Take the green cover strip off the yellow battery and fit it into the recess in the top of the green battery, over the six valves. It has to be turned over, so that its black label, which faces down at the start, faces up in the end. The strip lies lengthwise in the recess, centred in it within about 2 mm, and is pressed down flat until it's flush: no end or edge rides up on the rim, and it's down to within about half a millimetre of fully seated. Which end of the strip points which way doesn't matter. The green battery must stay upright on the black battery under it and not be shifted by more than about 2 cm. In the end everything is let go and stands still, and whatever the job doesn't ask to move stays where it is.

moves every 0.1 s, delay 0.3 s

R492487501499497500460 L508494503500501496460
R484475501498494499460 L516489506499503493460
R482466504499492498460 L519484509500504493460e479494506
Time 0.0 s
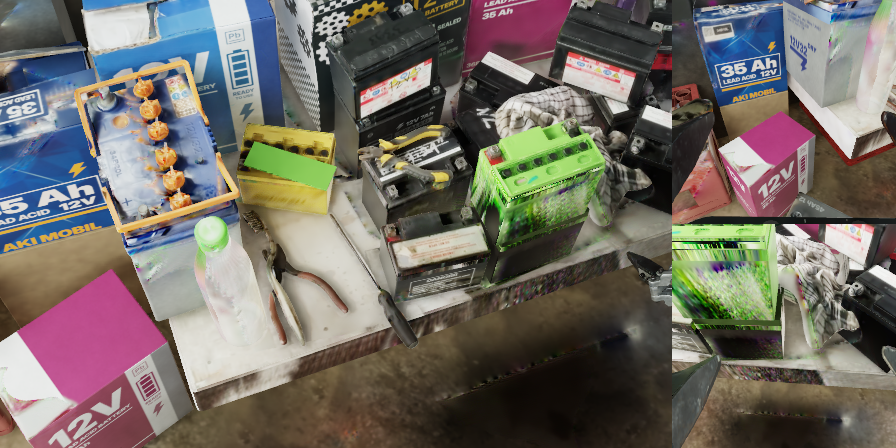C561 R584732381466560573589496545102e668681255 L427728316505528596600503494101e449741164

R478471506499491499474 L519484510500503493475e476490504
R475475508498491498486 L520488508499503493487
R474479507498491497494e478437523 L520488508500504492495
R472483509498491498500e473441524 L519487510500503492500e474486504
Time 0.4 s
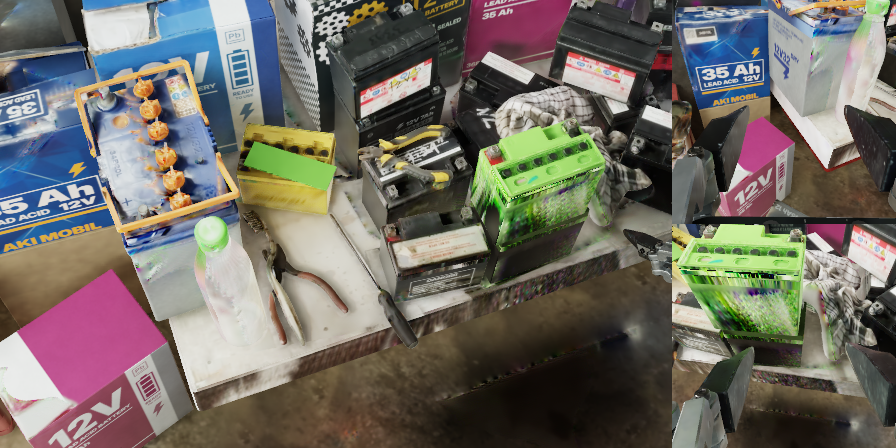C561 R577723380460562567585497553058e666669260 L433724319511528595599493491058e445740167

R471488510498490497500 L518489510499503492500e471483504
R470490511498490497500 L519490509499504493500
R468493512498491498500 L518489510500503493500
R467496513498491498500e464468528 L518489511500503492500e478490511
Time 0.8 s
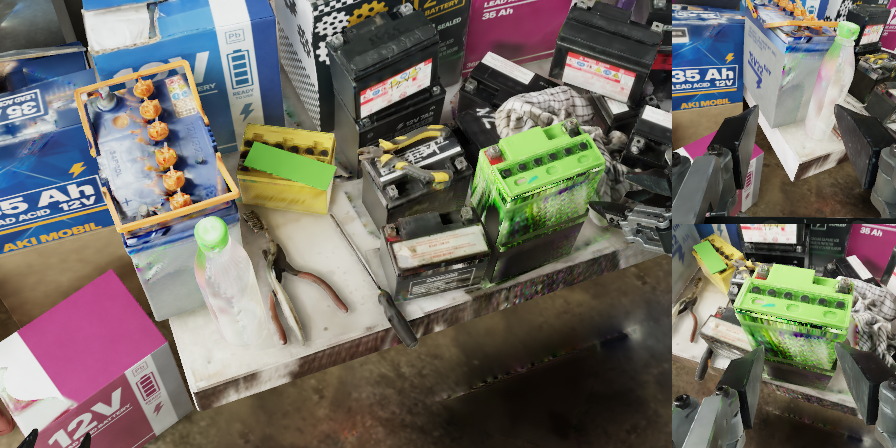C561 R563714383451566557575497566048e656645271 L442718323519527594597479486049e435737170

R467498513498491497500e461470528 L518490511499504492500e475485509
R468501514498492496500 L516492511499503492500
R467503514498492497500 L515491512499503492500
R466503514498492498500 L517490511499503492500e475482511
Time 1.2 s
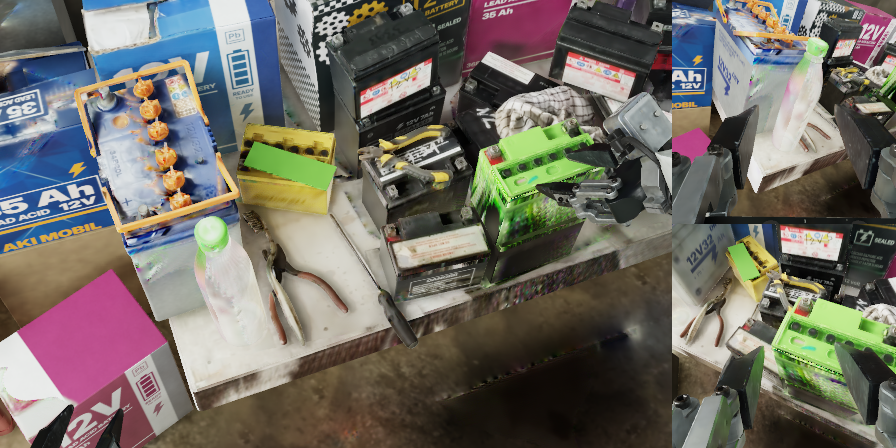C561 R551712386446569549566498575048e645634281 L448714326526525593594469482049e428734174

R468505515499493498500 L516490512500503493500e471473508
R468508515499493498500e462494526 L516495512499503493500
R467509514498493498500e460495525 L515495512499503492500
R469511515499494497500 L515492513499503492500e476475513
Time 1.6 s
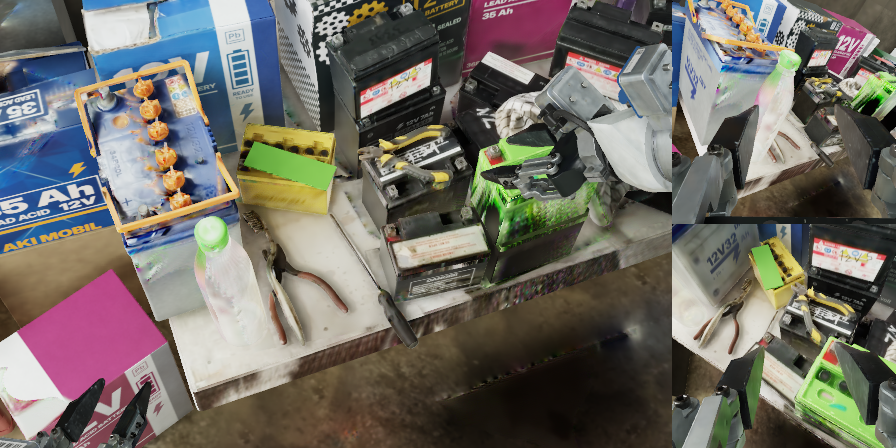C561 R535714392444573540556498583048e629628293 L456709331534522592588457478049e419728180

R470512516499495497500 L515492513499503492500e472467513
R468513515498494498500 L515496513499503493500
R469514516499495498500 L515496513499503492500
R471516517499496498500 L515494514499503492500
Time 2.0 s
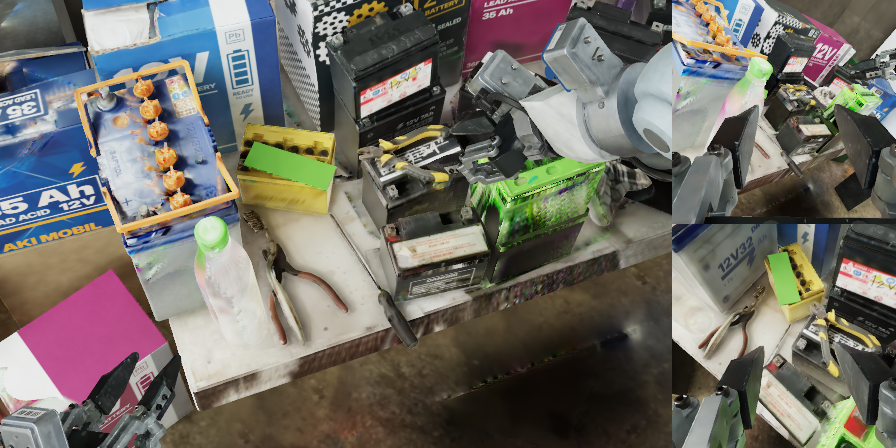C561 R522718396443576532547498588048e614628303 L463706336540519590581447475049e410721185

R471517515499496498500 L514494514499503492500e486486521
R472519515499496497500 L514494515499503492500e488489521
R473520515499497497500 L514495515499503492500
R473520516499497498500 L514494515499503492500
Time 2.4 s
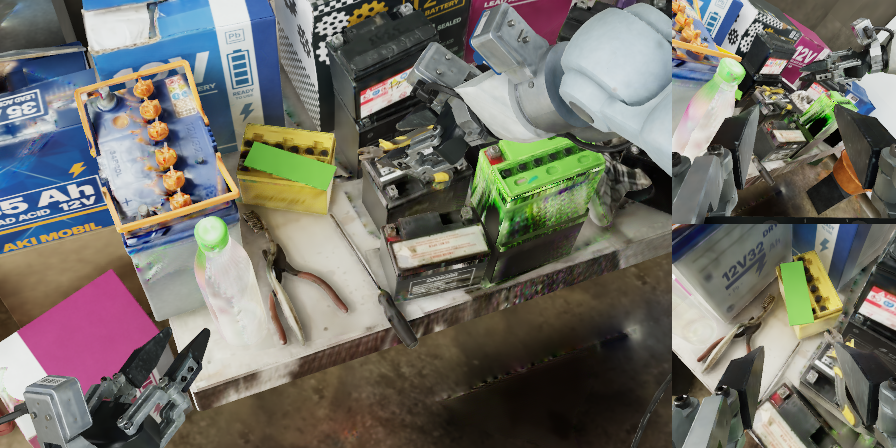C561 R511724401443578527541499591048e602632311 L469704341546515588574438472049e405716192

R476522515499497498500 L514494515500503492500
R477524515 L514494516500503492500
R479523514500499499500 L514496514499503492500
R486516509 L508497510499501495500
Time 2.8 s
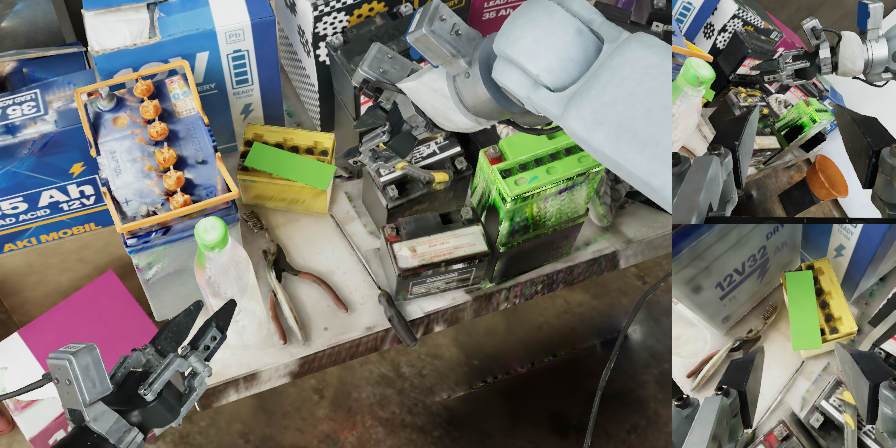C561 R500732406445580522536500593048e589640318 L475701346551510585565430470049e402715201

R492514507 L506498508500501496500
R494514506500500499500 L507497508500502496500
R493516503 L507499508499502496500
R494513503 L505498507499501497500
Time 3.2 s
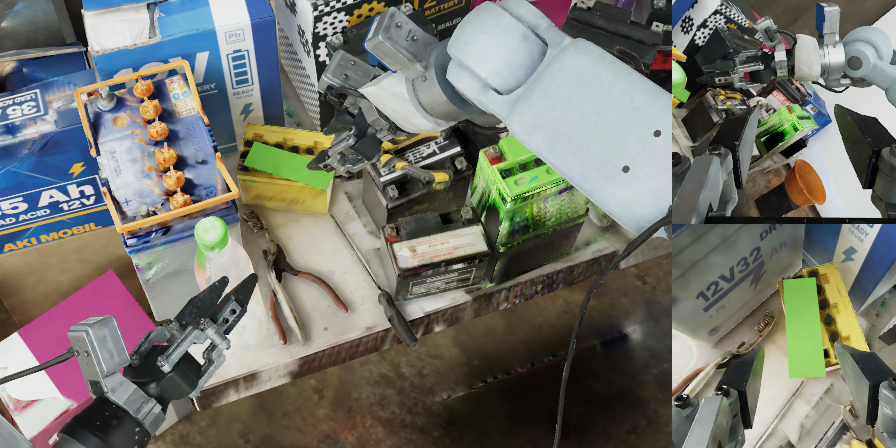C561 R494740410445581521535499594048e579649322 L480700351554506584557424468049e405722208

R497510503e499514504 L504499505500501497500
R496508502e500513504 L503499504
R496506502 L503500504500500498500
R497506502 L503499504
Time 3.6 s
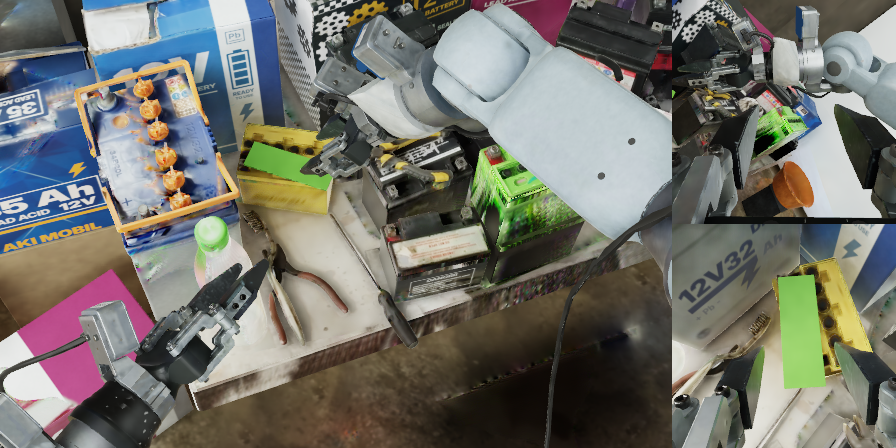C561 R491746412446582521535499594048e576654323 L482699354557504582552421468049e406725212

R496507501499499499500 L503500504499501498500
R496507501 L502500504
R498504502 L501500502
R501501502
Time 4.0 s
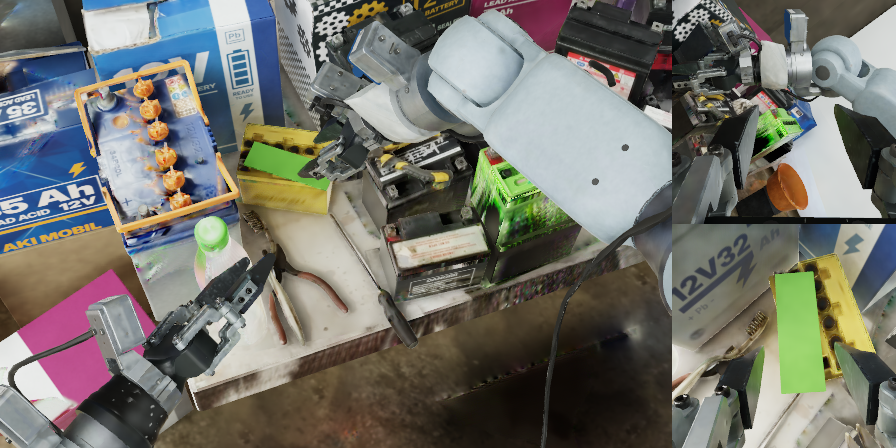C561 R490749412446582520534500594048e576657324 L484698355557502582550420467049e407727214

hold
hold
hold
hold
